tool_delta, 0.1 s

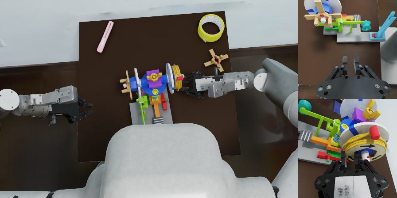R 110 1148 386, -95 31 3, -13 -48 87, 17. L -187 1099 293, 78 62 12, 15 0 -99, 13. Camera 1291, 0 96 28, 100 0 0

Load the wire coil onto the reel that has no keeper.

R502501501502496500486 L500500500500500500501
